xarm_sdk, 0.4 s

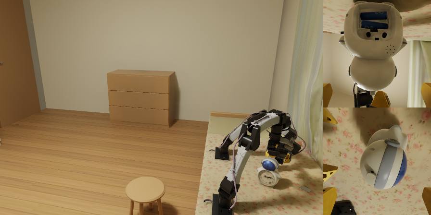R 271 -21 227, 6 11 -99, -25 -96 -12, 94. L 319 79 131, -41 -83 -36, 90 -44 -2, 93. Camera -82 -1403 900, -23 93 -30, 97 24 0
right.set_servo_cartesian([270.5, -20.6, 227.1, -173.1, -1.6, -14.7])
right.set_gripper_position(850)
left.set_servo_cartesian([319.0, 78.7, 130.7, -177.4, 68.6, 66.4])
left.set_gripper_position(842)

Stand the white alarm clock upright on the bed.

right.set_servo_cartesian([264.1, -20.3, 183.9, -175.6, -1.1, -14.6])
left.set_servo_cartesian([322.1, 77.6, 135.4, -179.7, 69.5, 64.7])
left.set_gripper_position(850)
